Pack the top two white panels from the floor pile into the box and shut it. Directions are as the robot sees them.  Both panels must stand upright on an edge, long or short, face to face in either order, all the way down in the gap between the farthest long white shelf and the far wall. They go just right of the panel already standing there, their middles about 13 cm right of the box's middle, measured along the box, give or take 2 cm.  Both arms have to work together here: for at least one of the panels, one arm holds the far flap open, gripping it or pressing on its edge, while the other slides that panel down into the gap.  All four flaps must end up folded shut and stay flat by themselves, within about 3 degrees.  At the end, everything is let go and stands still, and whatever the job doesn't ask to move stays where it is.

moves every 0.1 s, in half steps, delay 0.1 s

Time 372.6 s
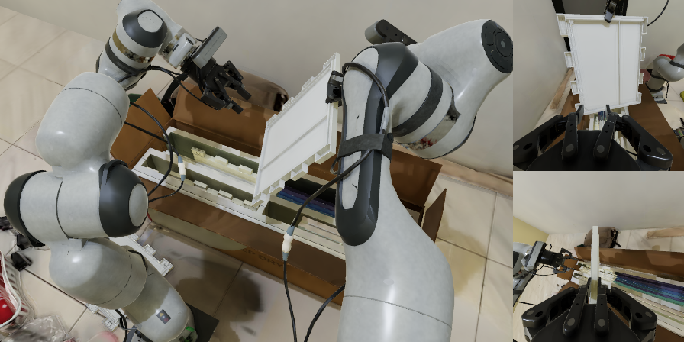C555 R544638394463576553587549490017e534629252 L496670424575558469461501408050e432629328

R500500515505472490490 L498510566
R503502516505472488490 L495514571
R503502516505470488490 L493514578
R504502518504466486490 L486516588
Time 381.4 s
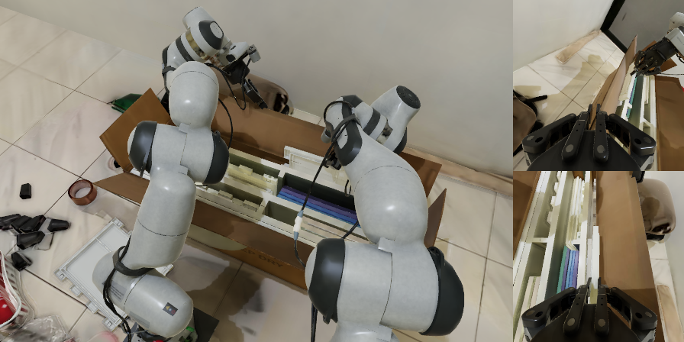C555 R557727418464592517541499591017e549634295 L510717468561571465505452413013e461659375

R485522505504500505490 L504504492
R487522504504500505490 L504504492
R487524504504502505490 L504504492
R487524504504502505490 L504504492
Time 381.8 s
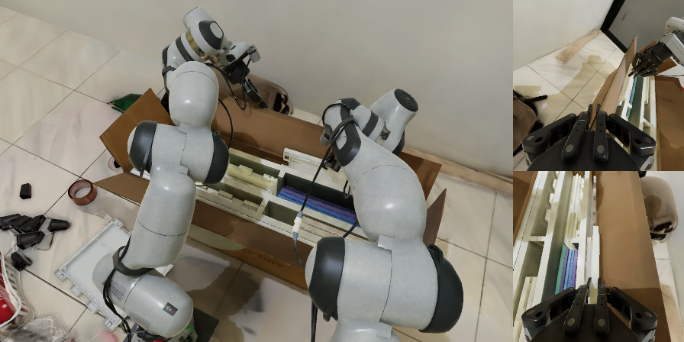C555 R557730418464592517541499591017e549634296 L510717468561571465505452413013e461659375

R486518502506502505490 L504504492
R486512502506500505490 L504504492
R486508502504500505490 L504504492
R486504502504502505490 L504504492
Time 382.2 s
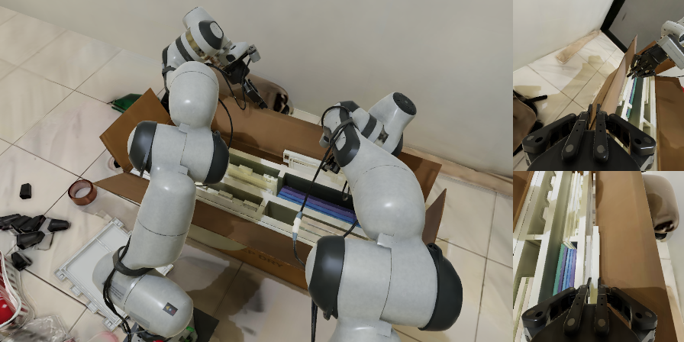C555 R557732418465592517541499591017e549635296 L510717468561571465505452413013e461659375

R486504502504502505490 L504504492
R487504504504502505490 L504504492
R490504501 L504504492
R494502500 L504504492
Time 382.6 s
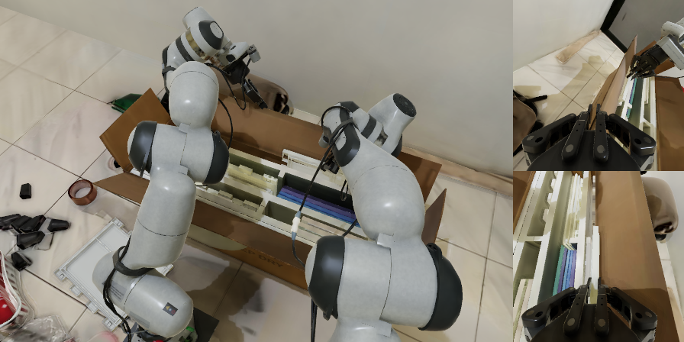C555 R556732419463591518542499591017e549635296 L510717468561571465505452413013e461659375

L504504492
L504504492
L504504492
L504504492
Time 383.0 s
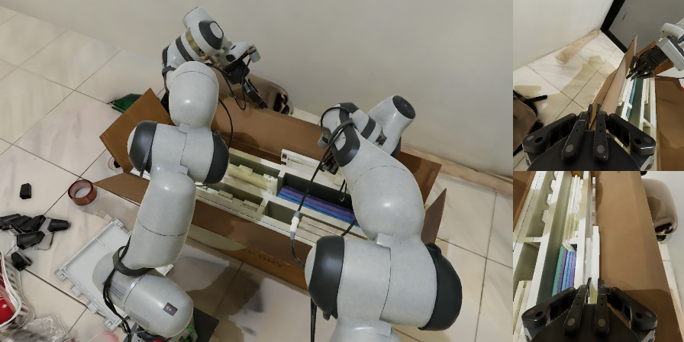C555 R555732419463591519542498591017e549635296 L510717468561571465505452413013e461659375

L504504492
L504504492
L504504492
L504504492
L504504492
L504504492
L504504492
L504504492
L504504492
L504504492
L504504492
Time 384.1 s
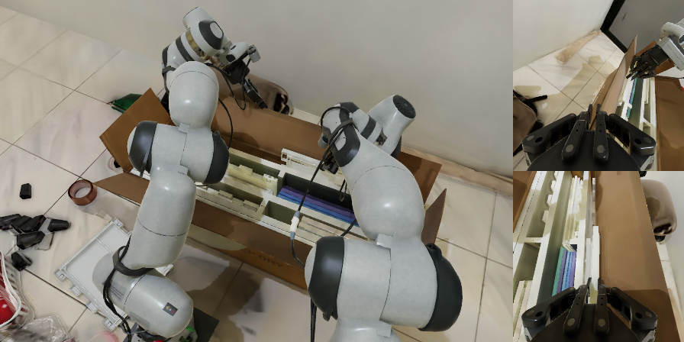C555 R555732419463591519542498591017e549634296 L510717468561571465505452413013e461659375

L504504492
L504504492
L504504492
L504504492
L504504492
R499506498 L504504492
R499514498 L504504492
R499518496 L504504492
R499522496 L504504492
R499520498 L504504492
R497520499 L504504492
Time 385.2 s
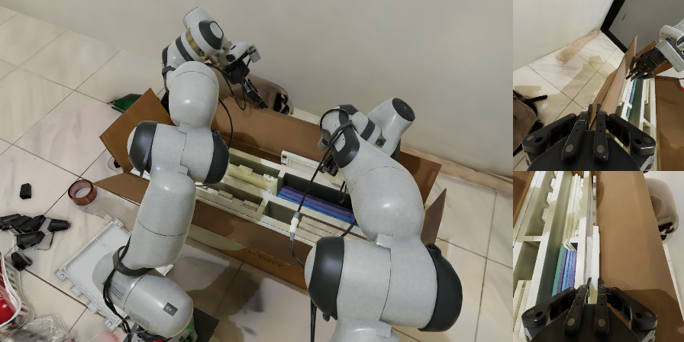C555 R555734418463591519542498591017e549634296 L510717468561571465505452413013e461659375

R497522499 L504504492
R498520501 L504504492
R498516501 L504504492
R499512503 L504504492
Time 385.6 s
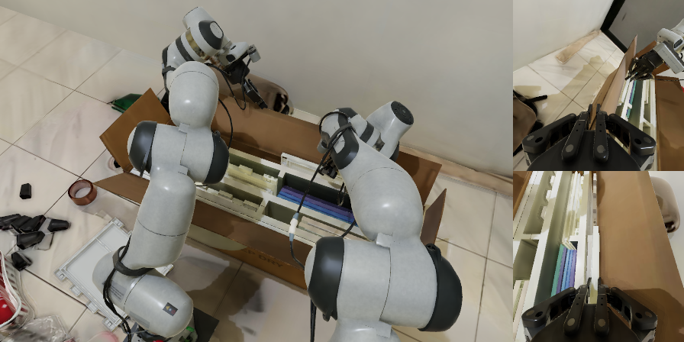C555 R555736418463591519542498591017e549634296 L510717468561571465505452413013e461659375

R499508504 L504504492
R499508504 L504504492
R499508504501500502514 L504504492
R499508504501500502506 L504504492
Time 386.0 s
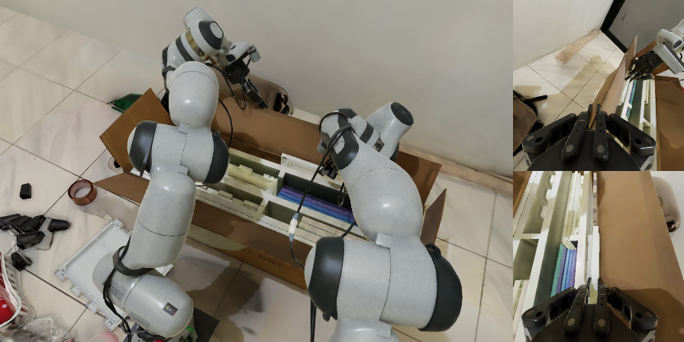C555 R555736417463591519542498591017e549634296 L510717468561571465505452413013e461659375

R499506504501500502506 L504504492
R502506508 L504504492
R504506511 L504504492
R502508508 L504504492
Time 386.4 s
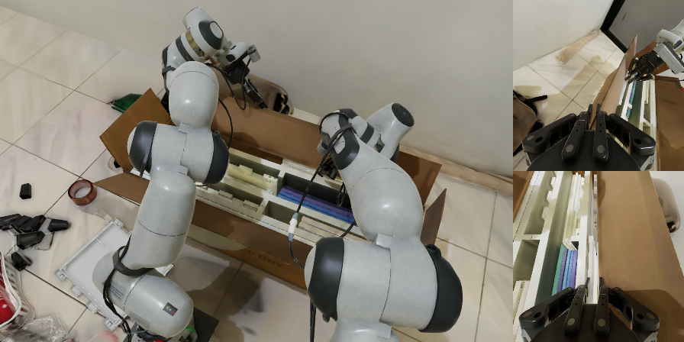C555 R555736417462590519542498591023e549634295 L510717468561571465505452413013e461659375

R502508506 L504504492
R502508506 L504504492
R502508506 L504504492
R502508506 L504504492
R502508506 L504504492
R502508506 L504504492
R502508506 L504504492
R502508506 L504504492
R502508506 L504504492
R502508506 L504504492
R502508506 L504504492
R502508506 L504504492
R502508506 L504504492
R502508506 L504504492
R501490504 L504504492496500501514
R501472502 L504504492496500501512
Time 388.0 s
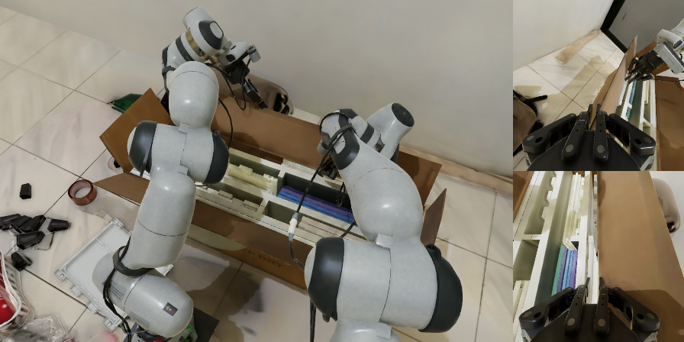C555 R555736417462590520542498591023e549634295 L510717468561571465505452413012e461659375

R501442496497502499477 L504504492496500501512
R502414487497504499477 L505502494
R501416483496504499477
R509412455492510496493 L494492500501502497500
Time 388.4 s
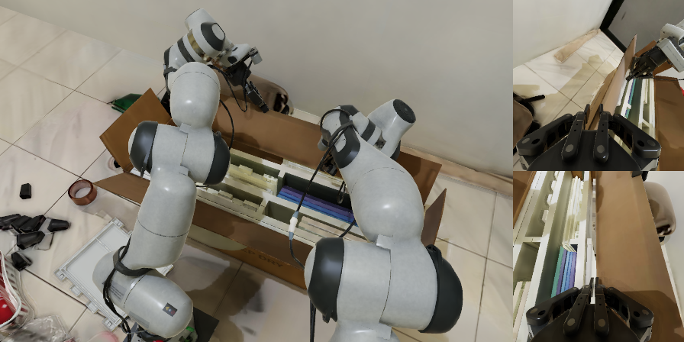C555 R555732419462590521542497591004e549634294 L511718467561571463505450413025e461658375

R517414434488516495500 L491486497507508496500
R525414419485520492500 L489482493508510493500
R529412407485524492500 L484476484516518491500
R531414400484526490500 L482472476519524488500
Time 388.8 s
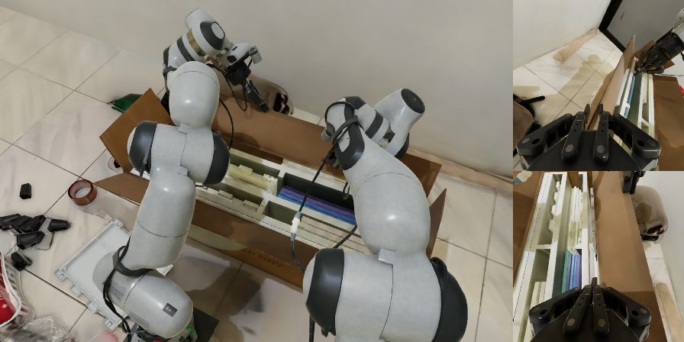C555 R556720415463590522548498588000e548632288 L511717466561571463503452412025e461657374

R529418394484526490500 L480470471523526486500
R534420395484530488500 L479468460524530484500
R539422399482532489500 L477466455526532483500
R539434410484530490500 L478472459524528484500
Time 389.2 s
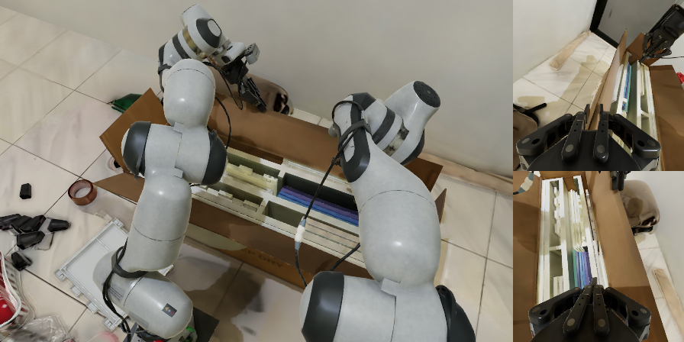C555 R561707405469593522560501580000e545629278 L508711461560571463487463408025e459652369

R550438419482534489500 L476474451526528483500
R561440426479540488500 L472476446530532482500
R550456438482532489500 L478484459525524486500
R560452450482536489500 L473480460525524486500
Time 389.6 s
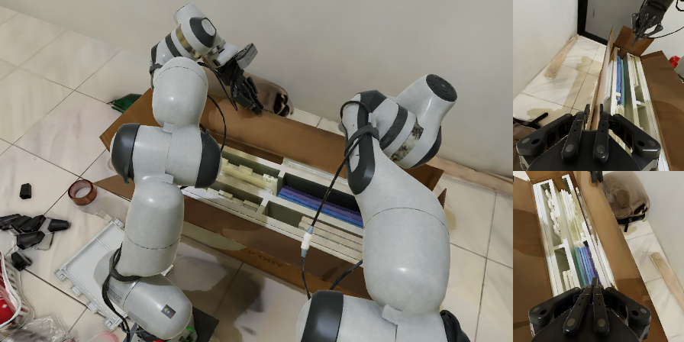C555 R567701399474594521570504571000e544628272 L505708455560570462473473408025e457647364

R572448456479540488500 L467474462526524483500
R578448461477542488500 L454458481521518487500
R576448468479540488500 L444442501517510493500
R572454475479540488500 L436428518511504496500
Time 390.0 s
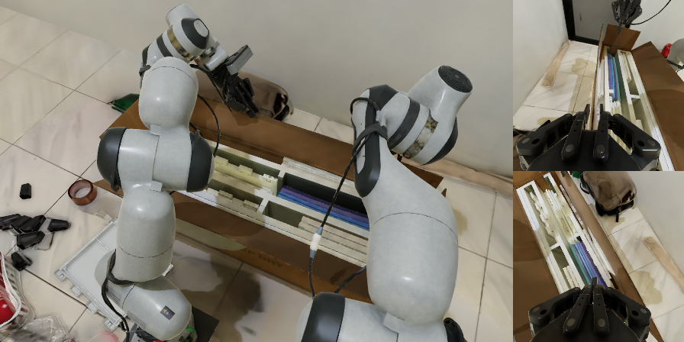C555 R575695395480596519581505558000e544628271 L501703449560570462462483409025e454642358

R573466492479540488500 L423436510507498502476
R573476506477542488500 L413448502507492508476
R569484514478536490500 L417462497506490511477
R565494528478536490500 L422476479504484513492
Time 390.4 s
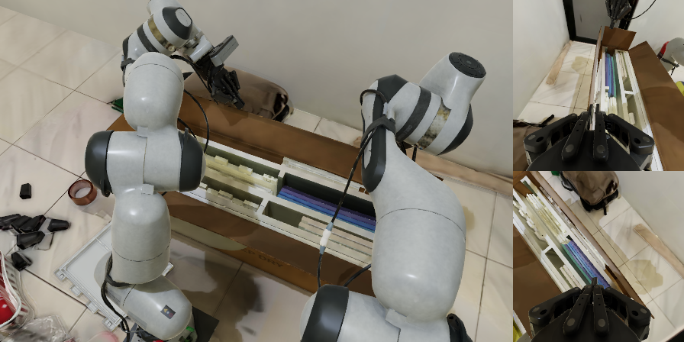C555 R583691395487598516590505542000e545628274 L490695448560572465464485408005e450639355

R564500536480534490500 L425486463502480514500
R564502545479536488500 L427496454503476516500
R552498532482528489500 L448496462504478511500
R551498536482530489500 L449496459503478510500
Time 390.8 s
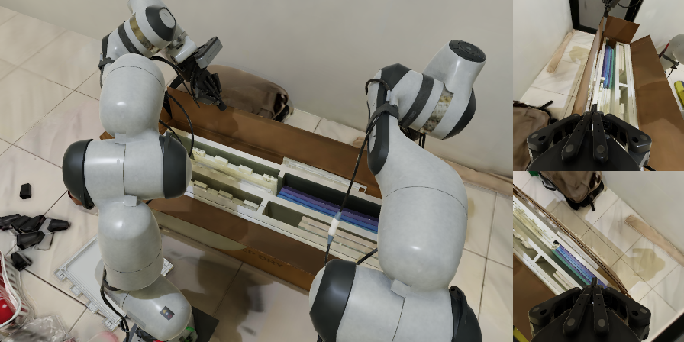C555 R590692402491599512596506529000e549631283 L478694443555578469473482405001e444634346

R551498541482532489500 L444498457504476511500
R554498546482534489500 L433500454505474515500
R545496536484528488500 L447496466506478511500
R544506532484526490500 L446492462507476508500
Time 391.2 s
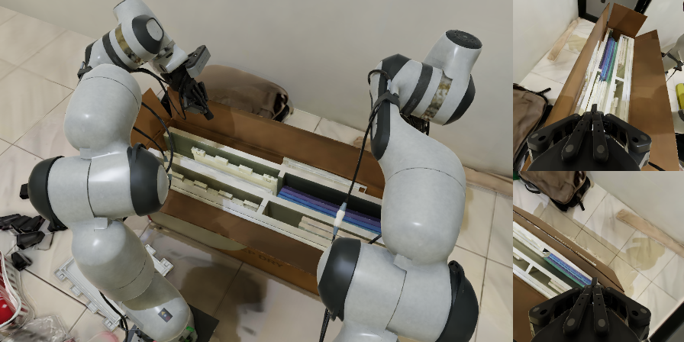C555 R596695409494599508599505516000e553634293 L469696435551582474484480403001e436630335

R540514527484524490500 L442494462506476511500
R541518525486524488500 L434496458507472515500e446496408
R535512516486520490500 L448490468506478511500e461498424
R529522506488516489500 L443490466507476510500
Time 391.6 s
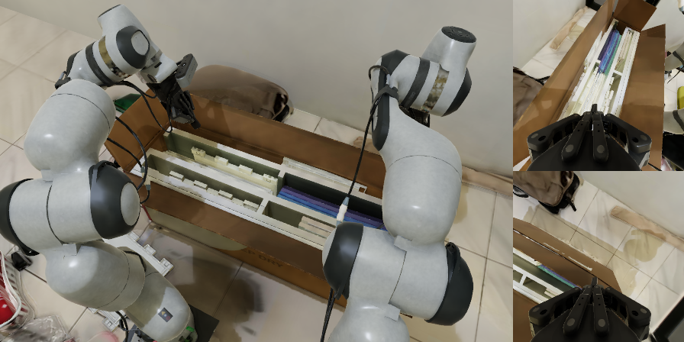C555 R600700415495600504600504508000e557639302 L460697428547586479495479402001e427629323

R524532497491514490500 L434494464507474515500
R522542491491512490500 L424498459507470517500
R520532490493512490500 L440494469506476513500
R513530475493510490500 L440492464508474512500
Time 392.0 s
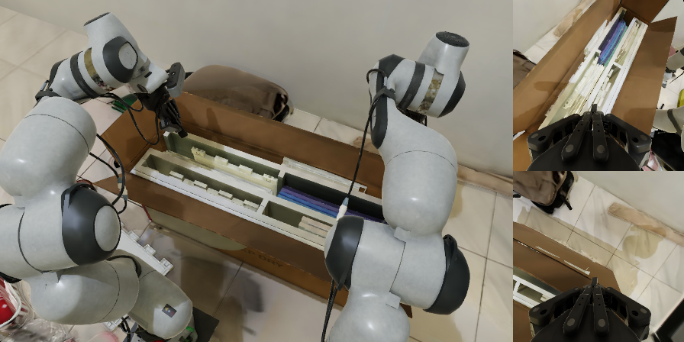C555 R601706418495600502600504504000e558641306 L451698420541590483506479402001e422630312

R507526462494508489500 L435494462507472515500
R501526451494508489500 L427498456507470517500
R503516449494508489500 L441496466506474513500
R492498429495508491500 L442498462508474512500
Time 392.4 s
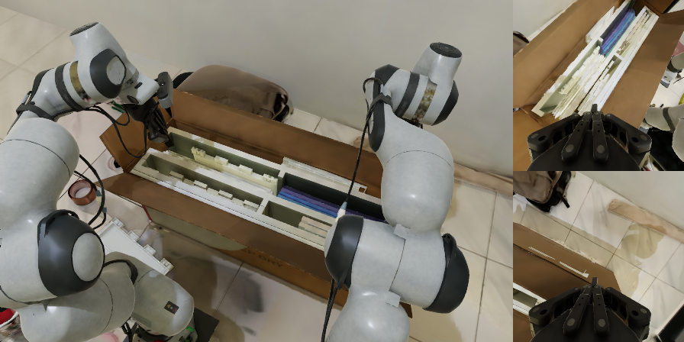C555 R601714418496600501600504504000e558641306 L442699413535593488517480403001e418632301

R485484412497508490500 L439500459507472515500
R478474398497508490500 L430502451508470518500
R482474405497508490500 L444498463509474514500
R479482402497506490500 L443498459509474514500
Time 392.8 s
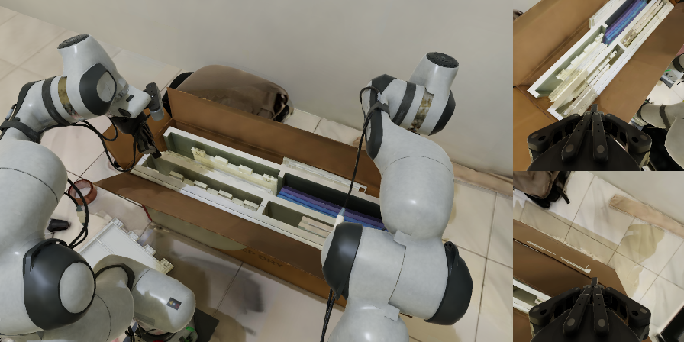C555 R598714410496600501600504503000e555637299 L433701403527596492530483406001e417635290

R479494400497506490500 L439502454507472515500e523526421
R476502398495506491500 L433506446508470518500
R482502409495506491500 L444502457507474515500
R482516409495506491500 L445500452507474515500
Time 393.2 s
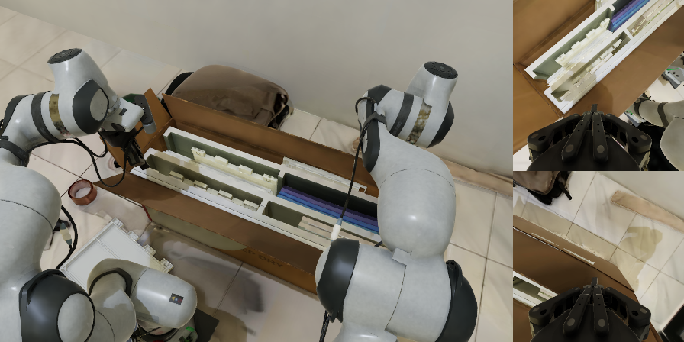C555 R594714402496600502600504503000e552633290 L425704395520598495541487410001e418639279

R482528409495506491500 L441500447507472517500
R479534408495506491500 L433504440506470519500
R484526417495506491500 L446500450506474513500
R486528423495506491500 L445502446506474513500
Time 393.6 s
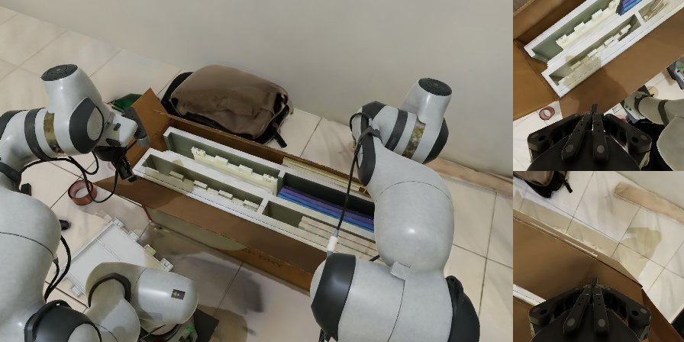C555 R591720395496600501600504503000e549631285 L418706388512599497550491414001e421643271

R487534426497506490500 L441506441505472515500
R488542428497506490500 L438512436504472518500
R490542436497506490500 L446532444505474515500
R493538444497506490500 L456550453506478511500
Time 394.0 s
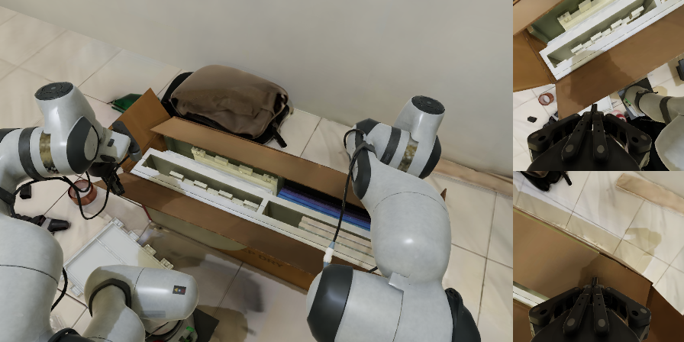C555 R589727389496600501600504503000e548630280 L411710379504600498560496420001e425648263

R496522453497506490500 L470544472506484506500
R500516460497504490500 L481554493508488504500
R501512464497504490500 L488562510507490502500
R501510464495504491500 L488554516506492500500
